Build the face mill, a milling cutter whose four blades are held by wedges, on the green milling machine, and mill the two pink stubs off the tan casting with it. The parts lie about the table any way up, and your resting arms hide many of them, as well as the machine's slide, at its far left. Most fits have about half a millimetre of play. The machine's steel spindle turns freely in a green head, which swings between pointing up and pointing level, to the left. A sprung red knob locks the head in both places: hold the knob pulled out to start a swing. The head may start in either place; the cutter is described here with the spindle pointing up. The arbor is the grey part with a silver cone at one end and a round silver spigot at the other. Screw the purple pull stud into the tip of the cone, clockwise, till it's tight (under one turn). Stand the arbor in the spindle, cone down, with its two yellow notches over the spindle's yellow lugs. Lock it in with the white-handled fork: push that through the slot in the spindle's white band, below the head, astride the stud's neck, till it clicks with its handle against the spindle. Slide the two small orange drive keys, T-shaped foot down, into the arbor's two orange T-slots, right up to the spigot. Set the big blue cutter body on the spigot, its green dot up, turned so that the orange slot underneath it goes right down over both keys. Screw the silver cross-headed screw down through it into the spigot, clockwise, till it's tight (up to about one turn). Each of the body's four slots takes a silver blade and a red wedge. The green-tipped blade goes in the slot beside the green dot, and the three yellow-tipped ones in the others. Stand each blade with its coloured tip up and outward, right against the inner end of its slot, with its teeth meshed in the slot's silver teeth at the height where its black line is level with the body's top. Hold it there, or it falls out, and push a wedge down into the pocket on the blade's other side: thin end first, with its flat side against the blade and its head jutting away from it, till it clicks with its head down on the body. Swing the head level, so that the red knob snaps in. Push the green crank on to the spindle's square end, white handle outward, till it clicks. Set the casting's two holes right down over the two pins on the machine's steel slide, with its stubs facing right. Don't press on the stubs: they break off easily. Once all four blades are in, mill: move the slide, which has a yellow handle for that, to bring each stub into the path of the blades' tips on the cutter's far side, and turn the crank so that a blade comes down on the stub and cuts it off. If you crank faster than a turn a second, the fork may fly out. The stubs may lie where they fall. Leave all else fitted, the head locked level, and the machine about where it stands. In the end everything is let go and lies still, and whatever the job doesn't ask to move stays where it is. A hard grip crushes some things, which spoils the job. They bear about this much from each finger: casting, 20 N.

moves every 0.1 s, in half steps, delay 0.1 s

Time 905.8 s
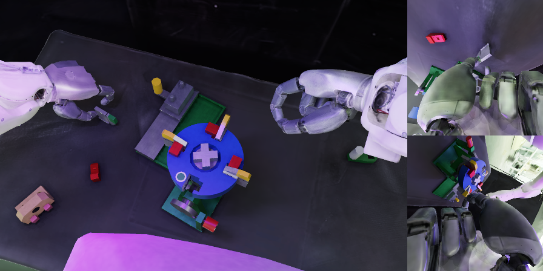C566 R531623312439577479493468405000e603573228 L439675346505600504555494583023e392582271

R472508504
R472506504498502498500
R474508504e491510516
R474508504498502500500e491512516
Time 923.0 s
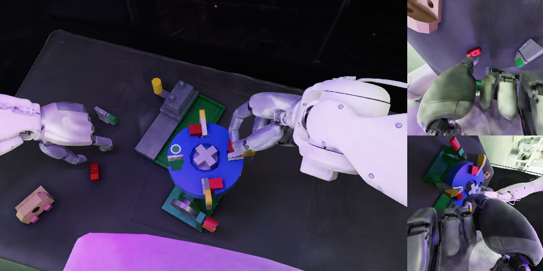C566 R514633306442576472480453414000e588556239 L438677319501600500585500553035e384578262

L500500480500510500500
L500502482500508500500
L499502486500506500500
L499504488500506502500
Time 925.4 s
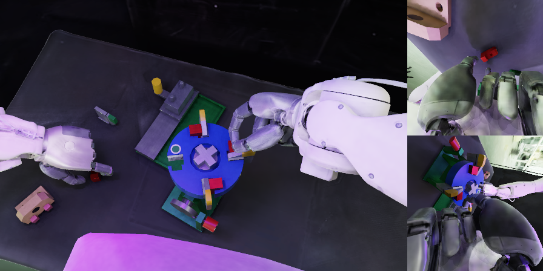C566 R514633306442576472480453414000e588556239 L438682308499600499593501537035e387574265

hold
hold
hold
hold
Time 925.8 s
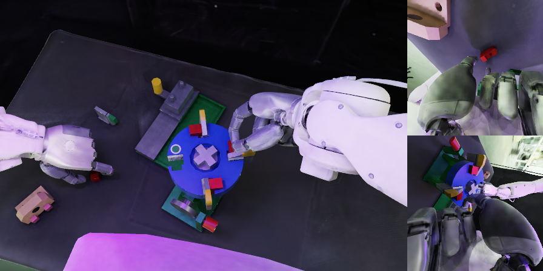C566 R514633306442576472480453414000e588556239 L438682308499600499593501537035e388574266

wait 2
L500508500
L500512500500502500500
L500514498
L500512498
L500510498
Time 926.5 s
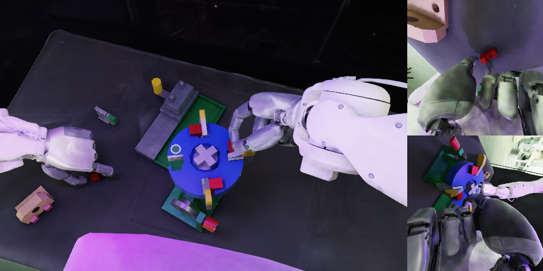C566 R514633306442576472480453414000e588556239 L438684308499600499593501537035e389575267

L500510500500502500500e513496513
L500510500e516496515
L502506500
L500506500
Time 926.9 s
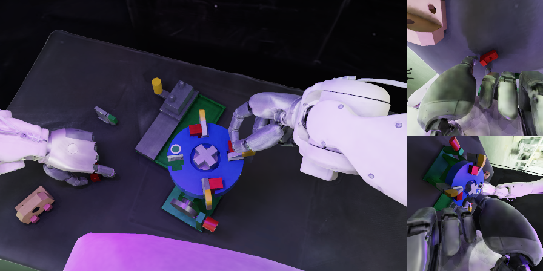C566 R514633306442576472480453414000e588556239 L438686308499600499593501536035e391575269

L500506500
L500506500
L500508500
L500508500
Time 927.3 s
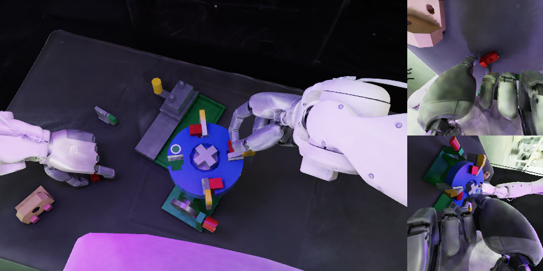C566 R514633306442576472480453414000e588556239 L438688308499600499593501536035e392576270

L500506498
L500506500
L500508500e512498510
L502508500e512498510
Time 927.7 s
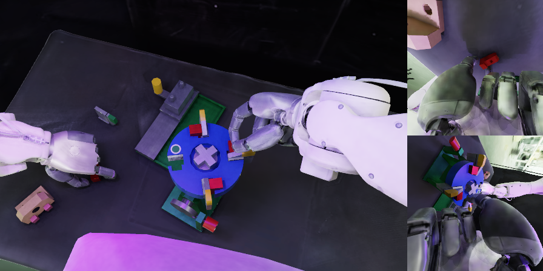C566 R514633306442576472480453414000e588556239 L437689308499600499593501536035e392576270

L502506500
hold
hold
hold
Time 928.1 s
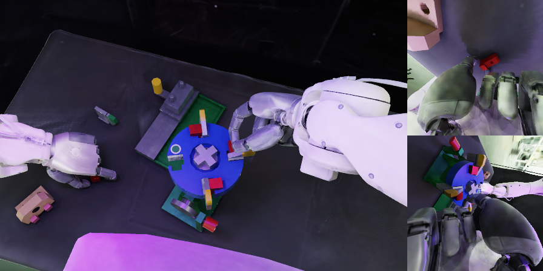C566 R514633306442576472480453414000e588556239 L438690308499600499593501536035e394576272

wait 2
L500502500
L500504500
hold
L500502500
L500504500
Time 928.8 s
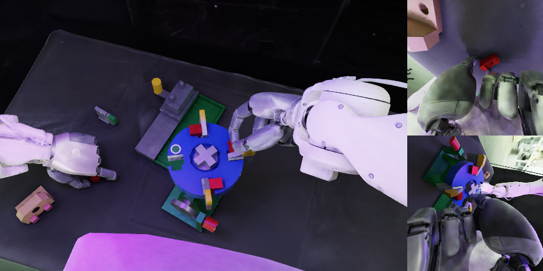C566 R514633306442576472480453414000e588556239 L438691308499600499593501536035e394577272

hold
L500500500
hold
L500498500
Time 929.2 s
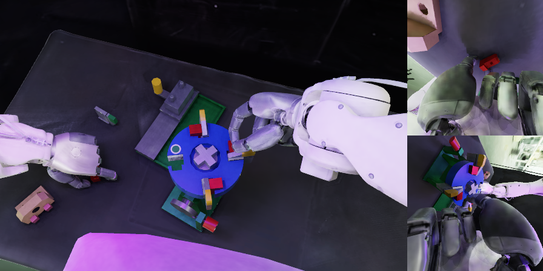C566 R514633306442576472480453414000e588556239 L438691308499600499593501536035e394577272

L498498498
hold
hold
hold
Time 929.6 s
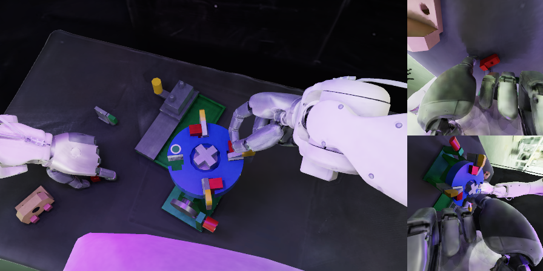C566 R514633306442576472480453414000e588556239 L438691308499600499593501536035e394576272

L498498502500502500464
L498496502500502502464
L500498502500500502488
L500500500500500500488
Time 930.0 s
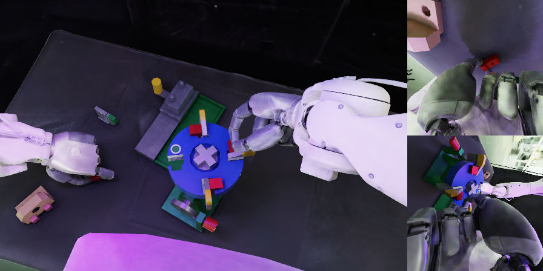C566 R514633306442576472480453414000e588556239 L437690308499600499594502535015e394576272

L500500500500500500488
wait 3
R498498500498504502500 L502488502
R498496502497506505500 L505476503498498500490
R498496502497506505500 L505472503
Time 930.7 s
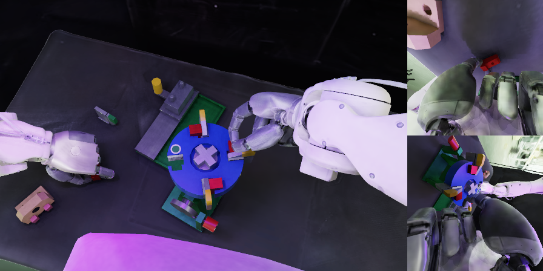C566 R514633306441575472479452415000e589556239 L438688308498600499593502535015e393575271

R498496502497508507500 L505472503500496498490
R498496502497508507500 L505474503
R498496502497508507500 L504474501
R498496502497508507500 L507472503500498500490
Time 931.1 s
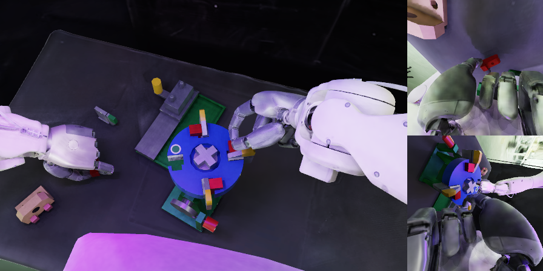C566 R513632307436572474477449417000e590557238 L439683308499600498593502537015e391572269

R498496502497506507500 L505476503e503478497
R498496502497506507540 L507478505498496500490e506478501
R498496502497506507540e498494498 L514476507498492500490
R498494502497506507526e496492499 L515478505498492500490
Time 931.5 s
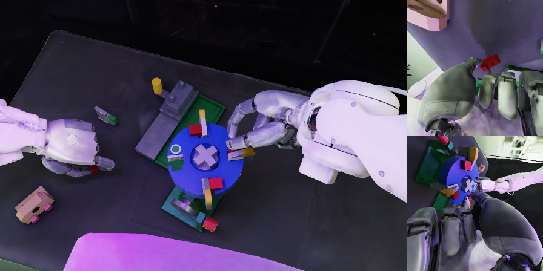C566 R513631308431568475476447419025e591558238 L441677309499600498592502540015e391568268

R497494503497508507507 L514478507498494500490
R498496502497508507500 L514476507500494500490
R498496502497508507500 L515476505500494500490
R498496502497508507500 L514476507498492498490e508482500
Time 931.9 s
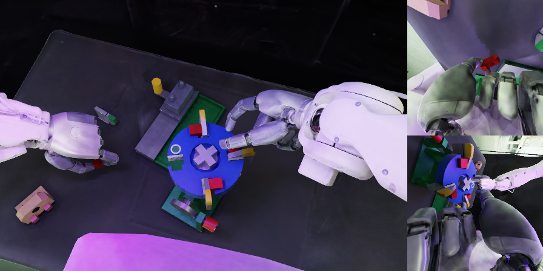C566 R513630308427565478475444421041e591557237 L444672310499600496589503545015e391566267

R498496502497506505500 L514478507498492498490e511482502
R498496502497506505500 L516480507500494500490
R499496504497506507500 L516480507498494500490
R498496502495508507500 L516478509498492500490
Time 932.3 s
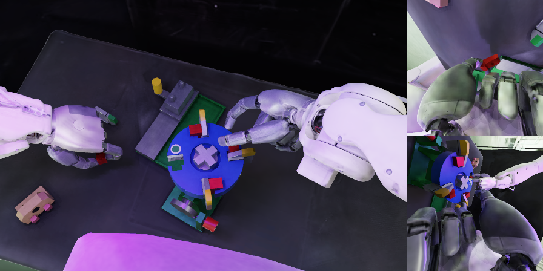C566 R513629309424561480474442423041e592558237 L447668312499600495587503550015e392563267

R498494502497508507500 L516476507498492500490
R498496502497506507500 L516478507500494500490
R498496502497506507500 L516478507500494500490
R498494502497508507500 L516478507498492500490
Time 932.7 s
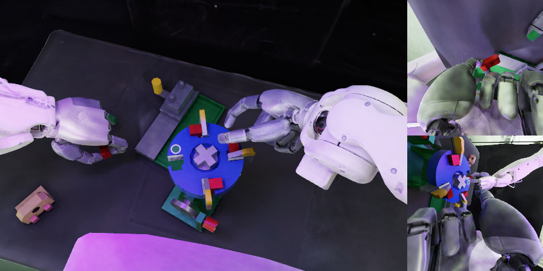C566 R512628309420557482473439425041e593559236 L450663313499600494584504554015e392560266

R498494502497508507500 L516480507498492498490
R498496502497506507500e498496500 L516480507498494498490
R498496502497506507500e498496500 L516478509498492500490e511484502
R499496504497508505500 L516478509500492500490e511482502
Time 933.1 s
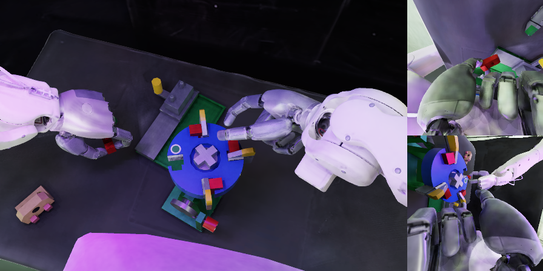C566 R512627310416553485473437428041e593559235 L454659314500600492581505559015e392559266

R499496504495508507500 L516478507500494500490
R498496502497506507500 L516478507498492500490
R498496502497506507500 L516478507498492500490
R498496502497508507500 L516478507498494500490
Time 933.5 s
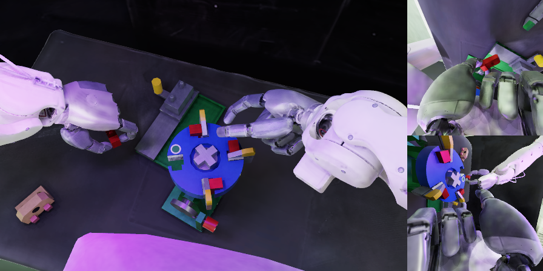C566 R512626310413549488472434430041e594559235 L457654316501600491577505564015e394556266

R498496502497508507500 L516480507498494500490
R498496502497506507500 L516480507498492500490
R498496502497506507500 L516478507498492500490
R498494502497508507500 L516478507500492500490
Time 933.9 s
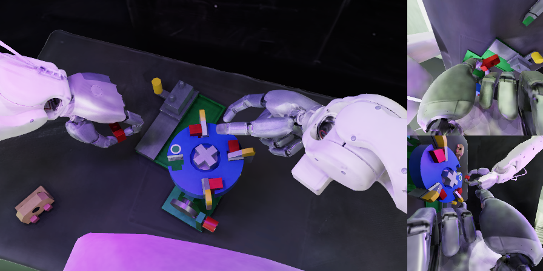C566 R512625311411544492472431433041e595560235 L460649317501599489573507568015e395554265

R498494502497508507500 L516478507500492498490
R498496502495506507500 L516478509498494498490
R498496502495506507500 L516480509498494500490
R498496502497508507500 L516478507498492500490
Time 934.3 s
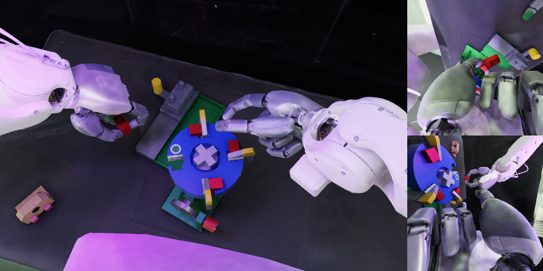C566 R511624311408540495473429436041e596561234 L464645319502599488570507571015e396552265

R498496502497508505500 L515480505498492500490
R498496502497506505500 L516480507498494500490
R498496502497506507500 L516478507498494500490
R498496502497508507500 L516478507500492500490
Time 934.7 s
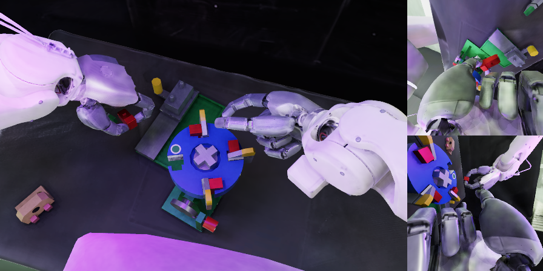C566 R511623312407536499473426438041e596562234 L467640320503599486566509575015e397550265

R498496502497508507500 L516478507500492500490
R498496502495506507500 L516478507498492500490
R498496502495506507500 L516478507498492500490
R498496502497508507500 L516480507498492500490
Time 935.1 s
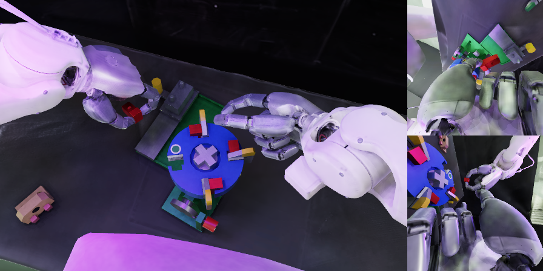C566 R511622313405531503473424441041e597563233 L471636321504599485561510579015e399548265

R498496502497508505500 L516480507498494500490e500504502
R498496502495506505500 L516480507500494500490e498504502
R498496502495506505500 L514480507500492498490
R500496502497508505500 L516478507498492498490
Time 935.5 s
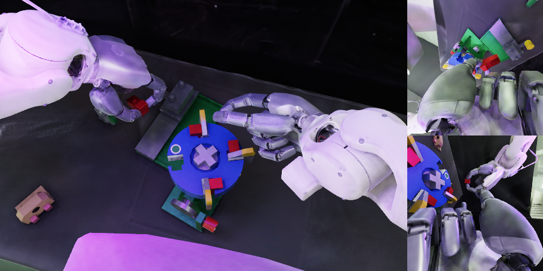C566 R510621313404527507474421444041e598564233 L474631322505599484556510582015e400548266

R498496502497508505500 L516478509498492500490
R499494504495508507500 L516480507498492500490
R498494502495506507500 L516480507498492500490
R498496502495506505500 L516478507498494500490
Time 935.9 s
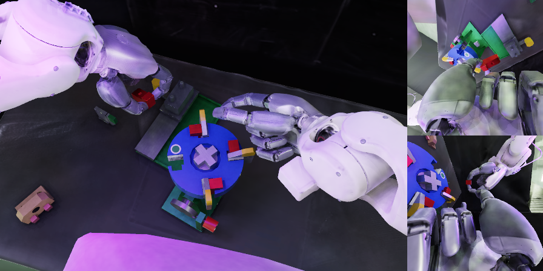C566 R510620314403523511474419447041e598565232 L478627324506598483551512585015e401546266

R498496502495508505500 L516480507498494500490
R498496502495508505500 L516480507500492500490e501504504
R498496502495506505500 L516478507500492500490e501504504
R498496502495506503500 L514480507498492500490
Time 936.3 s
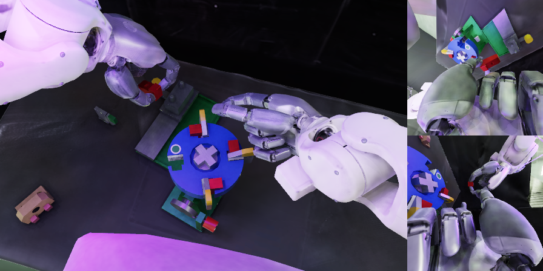C566 R510619314403520515475416451041e599565232 L481622325507598483546512588015e403545267

R500496502495508503500 L516480507498494500490
R498496502495508505500 L516478507498494500490
R498496502495508505500 L516478507498492500490
R498496502495506503500 L518478506498492500490
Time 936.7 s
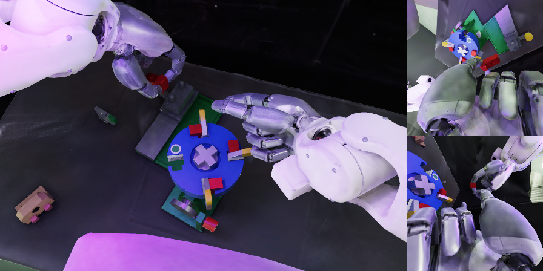C566 R509618315404518520475414455041e599565232 L484617327508598481541514590015e405544267

R498496502495506503500 L515480505498492500490
R498496502493506504500 L513480505498494500490e503504505
R498496502493506504500 L516480507498494500490e503504505
R498496502493508504500 L516480507498492498490
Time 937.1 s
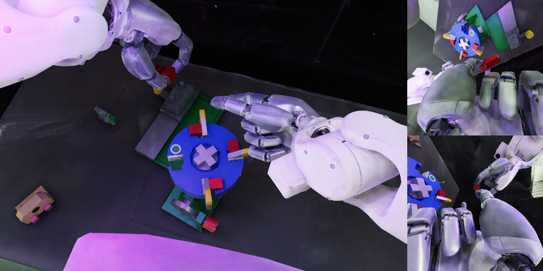C566 R509617316404516523476412460041e599565232 L488613328508598480536516592015e408543268

R498496500493508504500 L516478507500492498490
R498496502495506503500 L516478507500492500490
R498496502495506503500 L516480507498492500490
R498498502493508504500 L516480507498492500490
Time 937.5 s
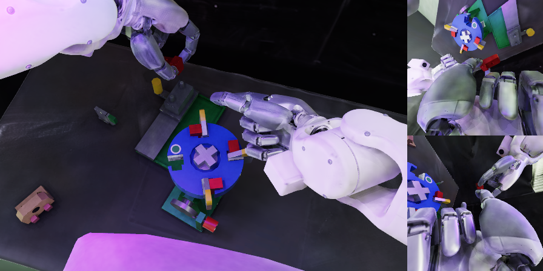C566 R509615316405514527476410465041e599565232 L491608329511597480531516594015e410542269

R498498500493506504500 L516480507498494500490
R497490505485514505500 L509488502
R494484510475522510500
R492480508476522512500
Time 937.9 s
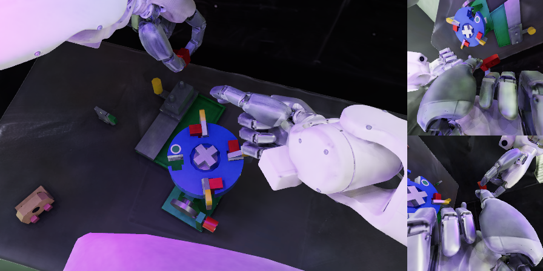C566 R508614317407513535477406476041e598565233 L494605330511597479528517595015e413541269

R494482508475524510500 Le493510506
R497492505485514505500e489486507 Le493512506
R495492505487512505500
R494486508483516508500
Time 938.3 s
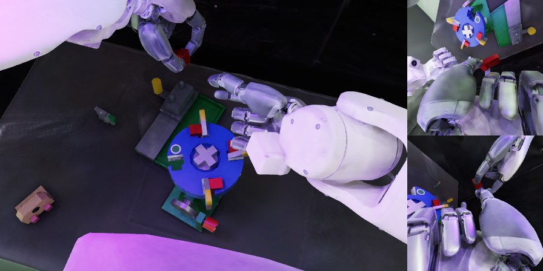C566 R507610319412514546481402492041e596563234 L494605330511597479527518595015e412542269

R495488505485514507500
R497492505485514505500
R495490505485514505500
R493490506485512505500e485478505
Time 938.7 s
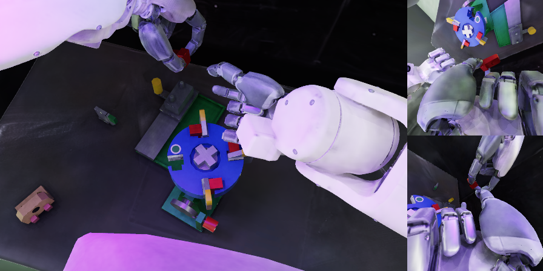C566 R506608321417515554486401505041e595562236 L494605330511597479528517595015e412542269

R495494503489510505500e484474503
R495496503495506503500
R495500505494504501500
R493500506496504501500
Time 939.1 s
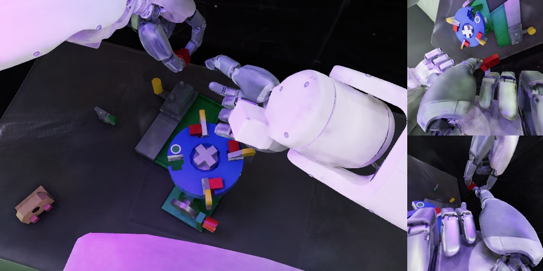C566 R505606322420516558489401513041e592559237 L494605330511597479527517595015e412542269

R492500502496502501500e484480503
R495500503496502501500e484474502
R495498503497502503500
R495500503497502503500
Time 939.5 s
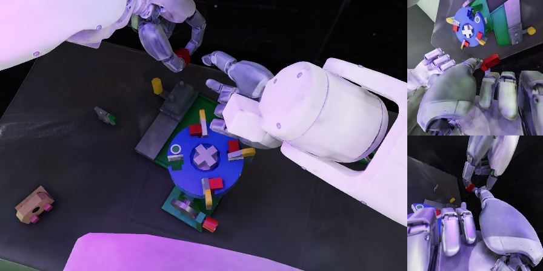C566 R504606323421517559490402515041e589556238 L494605330511597479527517595015e412542269

R493500504496504501500
R493502504e484480503
R495502503496502501500e482476502
R495498503
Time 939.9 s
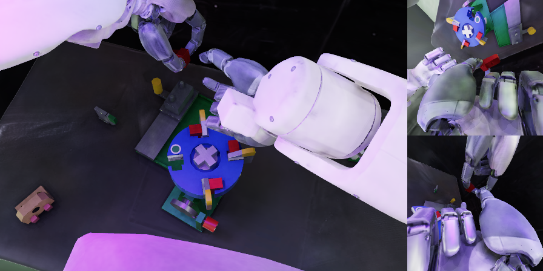C566 R503606324422518561491402517041e587554239 L494605330511597479527517595015e412542269

R494500501497502503500
R494500501
R495500503496504501500e484484502
R496502501e484480500
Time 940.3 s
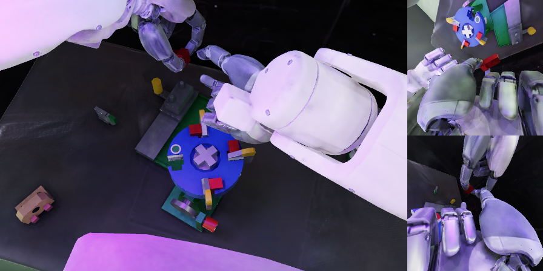C566 R502606325423518562493402519041e586553239 L494605330511597479527517595015e412542269

hold
hold
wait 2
R493500504
R488500509498498498500
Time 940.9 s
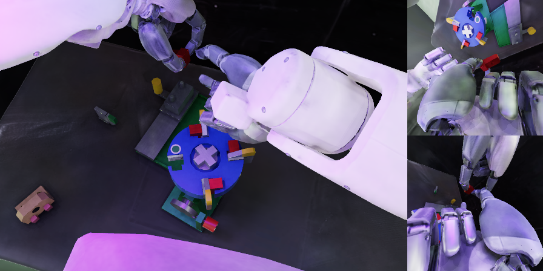C566 R501606326424518562493402520041e583551240 L494605330511597479527517595015e412542269

R488500509497498497500
R489500507
R491500504497500497500e476482503
R491502504e476478501
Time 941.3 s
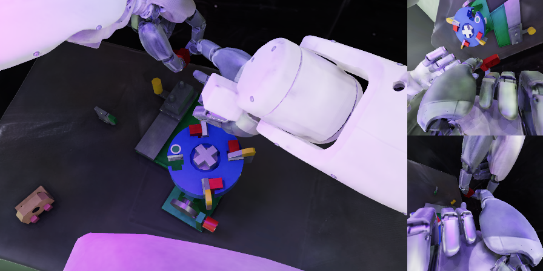C566 R499605327424520561491403521041e580550242 L494605330511597479527517595015e412542269

R491500506
R495502505
R495502503
R493502504
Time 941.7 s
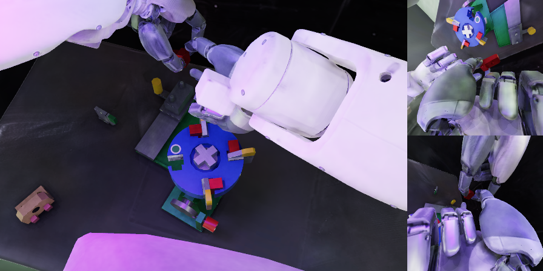C566 R498606328424521561490403522041e577547242 L494605330511597479527517595015e412542269

R493502504e486490501
R495502503e484488502
R495500503
R495502503
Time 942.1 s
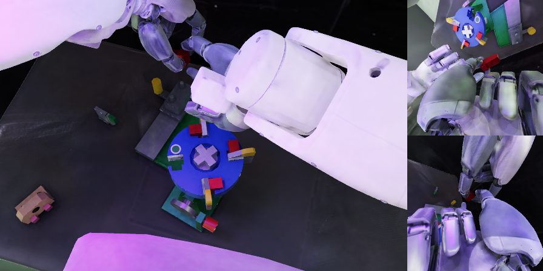C566 R496606329424522561490403522041e575546243 L494605330511597479527517595015e412542269

R495502505
R497500503
R494502501
R495502503
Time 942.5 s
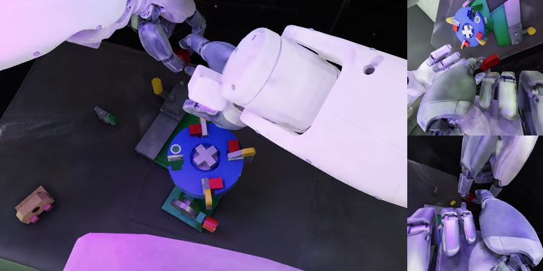C566 R495606330424522561490403522041e574546244 L494605330511597479527517595015e412542269

R495502503
R495502503e488492501
R498500500500500500460e489490498
R500498500500500500460
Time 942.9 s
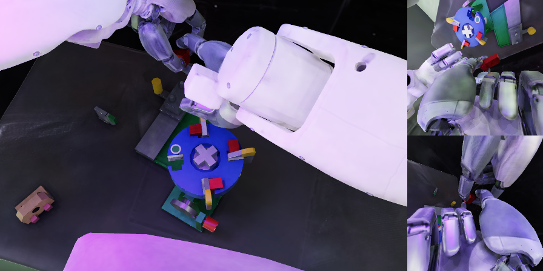C566 R494606331424521561490403522030e572546244 L494605330511597479528518595015e412542269

R500502500500500500484
R500502500500500500484
R500502498500500498484
hold
hold
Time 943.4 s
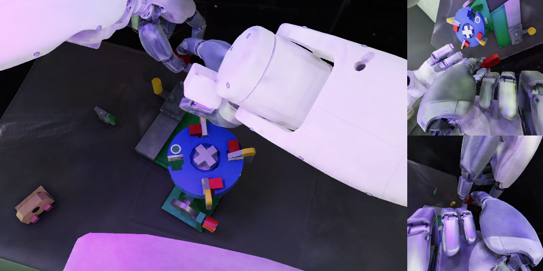C566 R494606331424521561490403521020e572545244 L494605330511597479528518594015e412542269

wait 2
L500500502500500500521
L500500502500500500521
L500500500500500500515
hold
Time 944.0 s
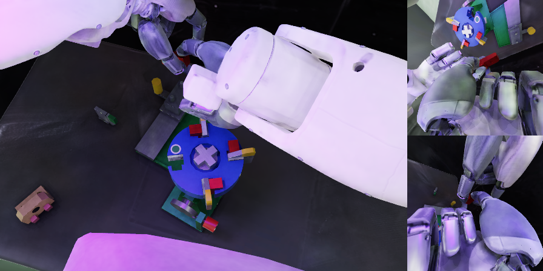C566 R494607331424522561489403522020e572545244 L494605330511597479527518595030e412542270

hold
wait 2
L497470507
L494442512
L486464509502502500500
